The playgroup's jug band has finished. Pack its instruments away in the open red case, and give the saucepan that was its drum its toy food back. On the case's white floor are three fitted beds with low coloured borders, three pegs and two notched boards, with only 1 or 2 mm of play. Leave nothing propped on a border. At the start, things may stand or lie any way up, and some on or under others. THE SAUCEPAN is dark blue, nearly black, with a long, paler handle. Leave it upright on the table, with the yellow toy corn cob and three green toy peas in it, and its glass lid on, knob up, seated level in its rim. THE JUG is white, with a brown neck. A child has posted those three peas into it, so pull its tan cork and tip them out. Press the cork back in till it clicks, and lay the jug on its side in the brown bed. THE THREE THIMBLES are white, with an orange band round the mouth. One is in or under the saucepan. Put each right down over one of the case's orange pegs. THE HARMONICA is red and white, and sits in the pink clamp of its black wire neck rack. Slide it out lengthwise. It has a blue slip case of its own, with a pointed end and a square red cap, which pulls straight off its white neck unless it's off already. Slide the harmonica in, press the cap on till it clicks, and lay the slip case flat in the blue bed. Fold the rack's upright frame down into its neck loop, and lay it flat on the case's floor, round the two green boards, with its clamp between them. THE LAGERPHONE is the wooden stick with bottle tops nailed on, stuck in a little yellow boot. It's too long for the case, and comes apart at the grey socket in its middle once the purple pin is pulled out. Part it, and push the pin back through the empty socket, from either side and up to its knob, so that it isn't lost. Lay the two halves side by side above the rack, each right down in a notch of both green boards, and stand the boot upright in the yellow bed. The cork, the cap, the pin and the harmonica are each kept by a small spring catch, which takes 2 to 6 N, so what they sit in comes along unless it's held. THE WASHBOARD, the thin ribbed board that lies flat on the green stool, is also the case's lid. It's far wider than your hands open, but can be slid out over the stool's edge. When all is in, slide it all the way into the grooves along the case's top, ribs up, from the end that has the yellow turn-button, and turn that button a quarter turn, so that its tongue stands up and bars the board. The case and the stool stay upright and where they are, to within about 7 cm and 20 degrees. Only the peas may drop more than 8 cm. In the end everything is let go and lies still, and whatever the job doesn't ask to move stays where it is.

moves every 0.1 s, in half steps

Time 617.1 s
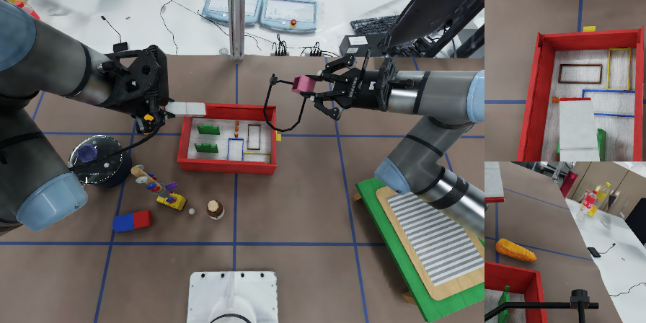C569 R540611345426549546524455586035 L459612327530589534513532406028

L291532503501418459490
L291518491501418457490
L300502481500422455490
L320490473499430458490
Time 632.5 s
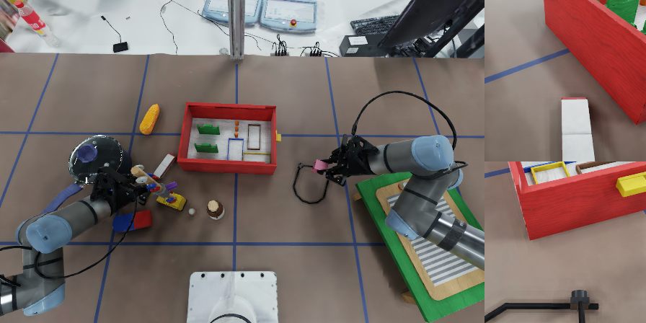C569 R570680318451585520535498594035 L425687307535571561587500450041

R495500485534498488490
R495500481542498484490
R494502479547500481490
R496502478547500481490
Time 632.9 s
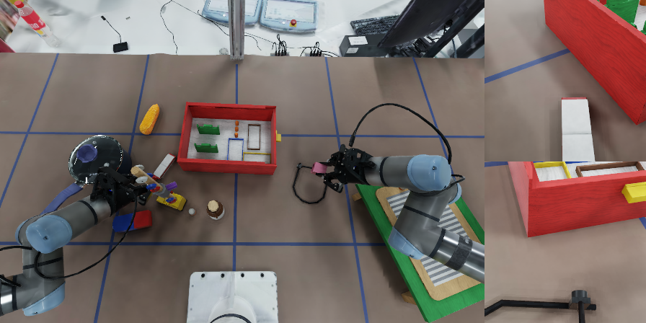C569 R569681316455584531534484593035 L425687307535571561587500450041

R497502482538500485490
R497502484536500485490
R497502484532500488490
R498504486530500488490
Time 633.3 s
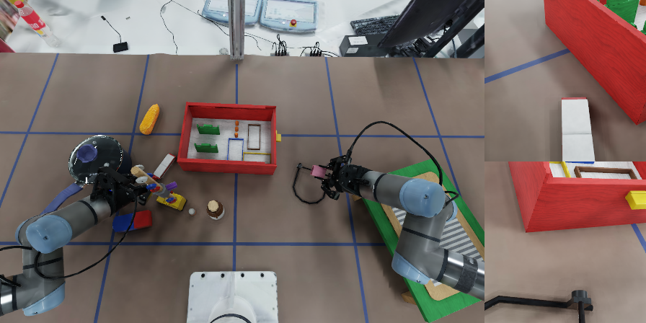C569 R568681314461580546532465588035 L425687307535571561587500450041

R498504486530500488490
R498504486528500489490
R498504488528500489490
R498504490525500490490
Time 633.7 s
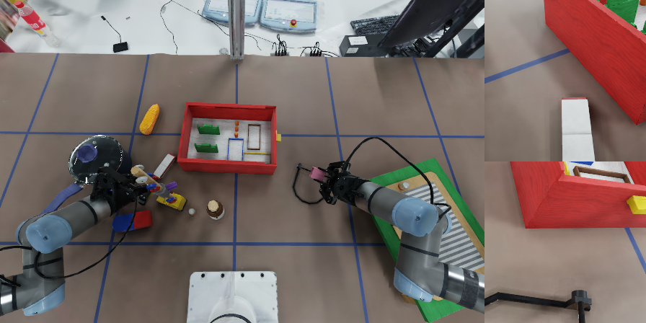C569 R568682312465575556530453583035 L425687307535571561587500450041

R498504490523500492490
R501504492521498492490
R501504492519498493490
R501504494519500493490
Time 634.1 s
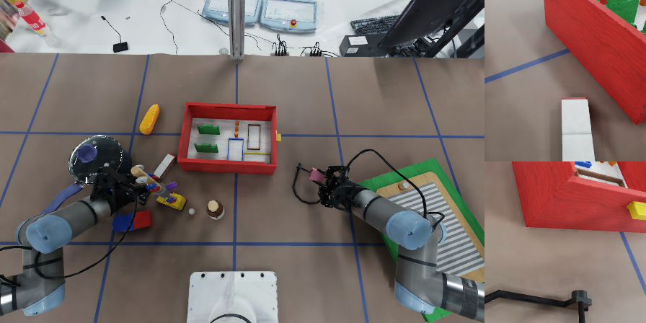C569 R567682311467571562529445578035 L425687307535571561587500450041

R501504494517500493490
R501504494517500493490
R501504496513500494490
R501504496511500494490
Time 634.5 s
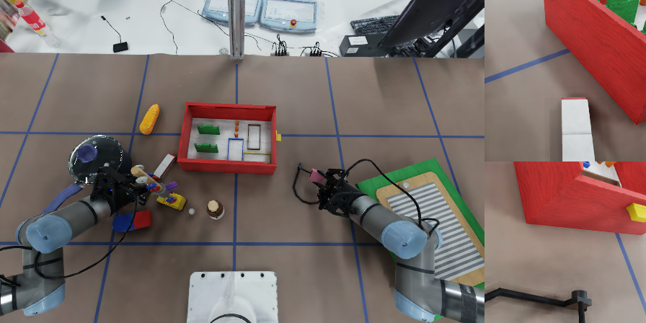C569 R567683311469567567527439574035 L425687307535571561587500450041

R499504496511500494490
R499504496513500494490
R499504494515500493490
R499504494515500493490
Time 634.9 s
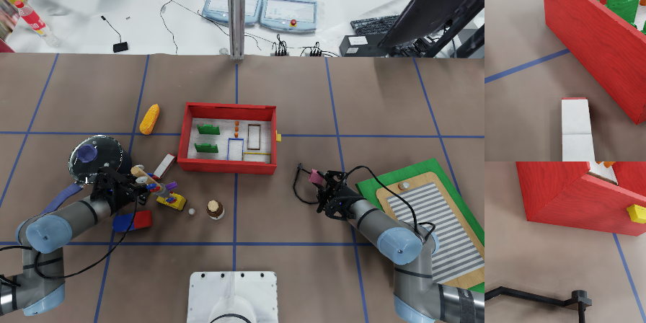C569 R567683310470564570526434571035 L425687307535571561587500450041

R499504494515500495490
R499504496513500496490
R499504496509500496490
R500502498506500497490
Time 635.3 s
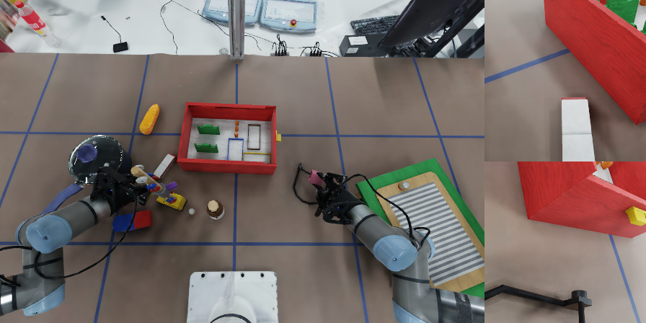C569 R567684310471561574525430567035 L425687307535571561587500450041

hold
hold
hold
R502500500502498500515
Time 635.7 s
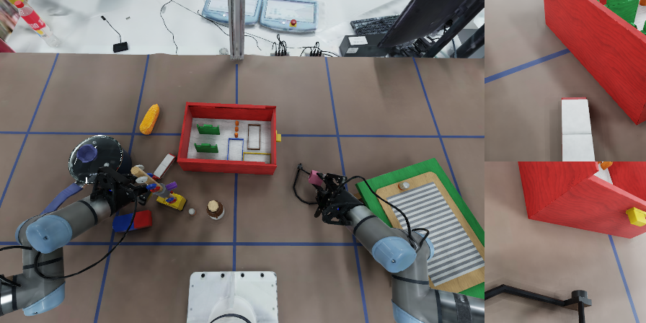C569 R567684309472561574524429567035 L425687307535571561587500450041

R502500500500498500515
R500500500500500500515
R500500500500500500515
R505492491500500500515
